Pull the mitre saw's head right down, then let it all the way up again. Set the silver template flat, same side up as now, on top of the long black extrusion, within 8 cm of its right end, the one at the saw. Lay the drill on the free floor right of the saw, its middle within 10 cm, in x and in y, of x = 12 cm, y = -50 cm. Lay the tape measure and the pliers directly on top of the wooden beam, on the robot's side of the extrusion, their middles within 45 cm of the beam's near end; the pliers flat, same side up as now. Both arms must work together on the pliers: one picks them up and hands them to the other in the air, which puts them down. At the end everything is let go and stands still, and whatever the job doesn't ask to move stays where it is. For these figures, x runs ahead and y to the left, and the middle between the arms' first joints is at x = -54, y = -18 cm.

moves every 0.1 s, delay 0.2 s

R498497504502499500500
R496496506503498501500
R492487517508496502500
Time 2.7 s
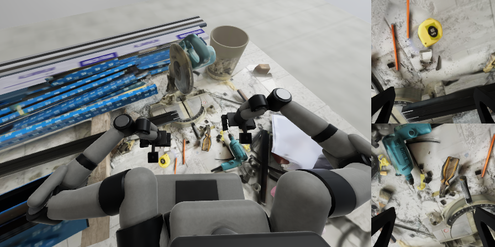C561 R560652328500600500400500496089e620594268 L472673315500600502400501496089e415616251

R488481525512495503500e495489508
R484475532515494504500e493488510
R484472535516493503500
R482471537516492504495
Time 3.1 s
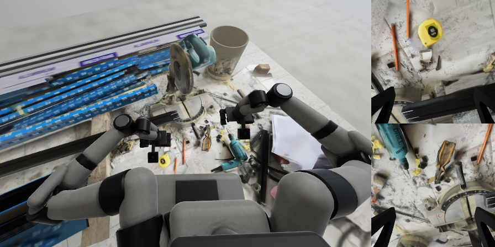C561 R556646337497599514400498491089e618594271 L472673315500600502400501496089e415616251

R482473536516492504495
R482474535516492504495
R482475534516492504500
R482476534516492504500
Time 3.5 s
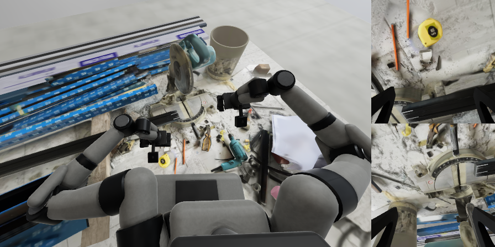C561 R551634351491593535402497482084e615595276 L472673315500600502400501496089e415616251

R481478534515492504500
R481479533515492505500
R480478533515492505500
R481478533514492504495e477521519
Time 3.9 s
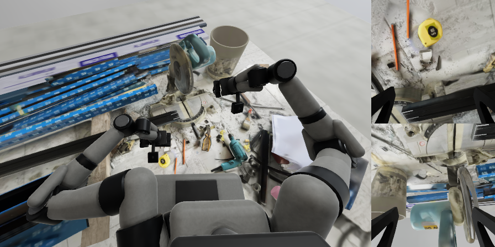C561 R544622366482581555404498472083e610601282 L472673315500600502400501496089e415616251

R480478534514492504495e474520520
R482478531514493504500
R482479527513493504500
R486491517508494503500e491502506
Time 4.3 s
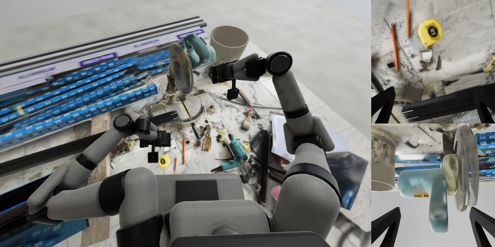C561 R537609382471563572407501462078e600609290 L472673315500600502400501496089e415616251

R491496510504496502500e501493500
R498501504
R501497502
hold
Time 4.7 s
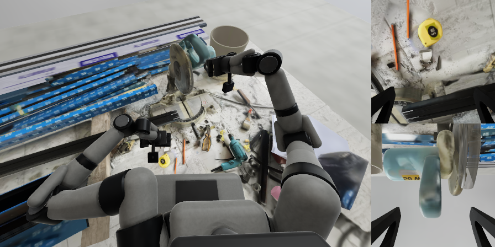C561 R533607386465557574410501457078e596611293 L472673315500600502400501496089e415616251

hold
hold
R498502505
R495503511
R489506521500500500494
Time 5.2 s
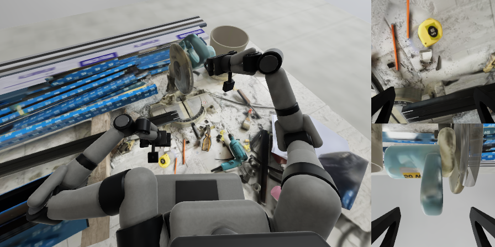C561 R534606387465557575410501457078e596610293 L472673315500600502400501496089e415616251

R483506528500499501494
R482505532500499501493
R482503532
R483501524
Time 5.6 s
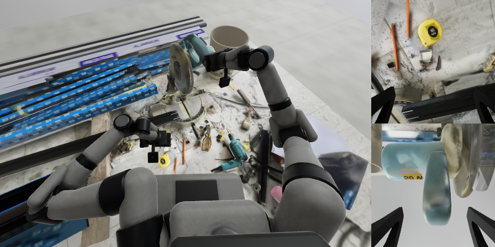C561 R531610397466557575409501458072e591607296 L472673315500600502400501496089e415616251

R486500516e487478506
R491500507500499500460e496484502
R497498501500500500460
R500497500500500500460
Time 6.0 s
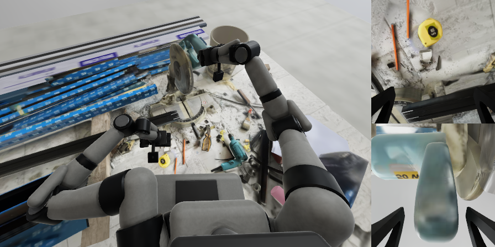C561 R526611405466557575410501457063e584600300 L472673315500600502400501496089e415616251

R500500500500500500464
R500500500500500500466
R500500500500500500466
R500500499500500500466
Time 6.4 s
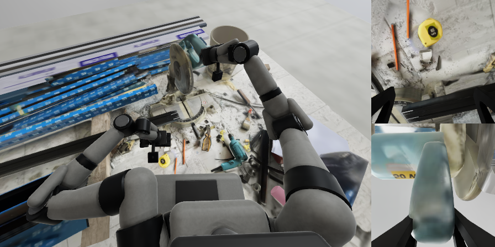C561 R525611406466557574410501457035e584599300 L472673315500600502400501496089e415616251

R501503496501500501490
R503508493503500501490
R507514488505500503490
R509521484507500504490
R510526481508500504490e534525475
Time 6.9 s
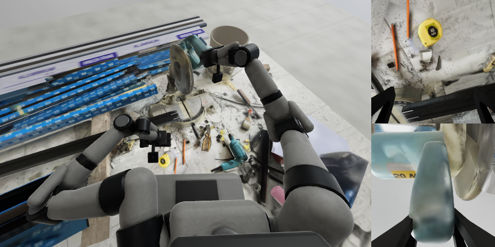C561 R526613404465553577410502457035e588603297 L472673315500600502400501496089e415616251

R511531479508500504490e533522473
R512533479507501504490
R511535478507500504490
R511536479507500504490
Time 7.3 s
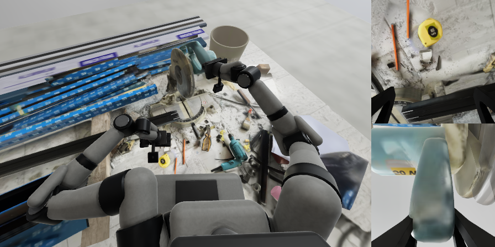C561 R529620398462542583410502457035e598611290 L472673315500600502400501496089e415616251

R511539479506500504490
R511540480506500504490e518511474
R510542480506501504490e516506476
R511544481506501503490
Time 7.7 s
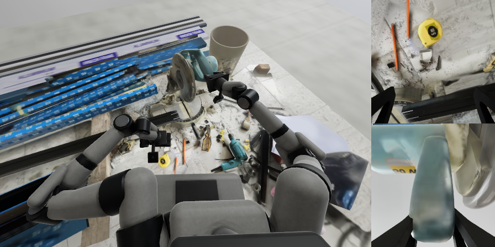C561 R533629391460527587409502458035e605621280 L472673315500600502400501496089e415616251

R509546481505500503490
R509549481505500503490
R508549480505500503490e505497492
R507550481504500502490e503481503
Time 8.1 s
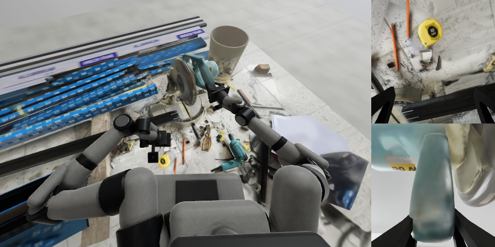C561 R535639386458512590409502458035e609624274 L472673315500600502400501496089e415616251

R506548482503500501490
R505544485502500501490
R504544486502500501490
R503541487501500500490e487501511
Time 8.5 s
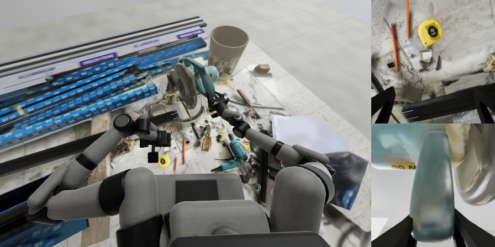C561 R538650381458498591409501458035e609621275 L472673315500600502400501496089e415616251

R502539488499500500490
R501536489498500499490
R501536489497501499490e489508505
R501537489496501499490
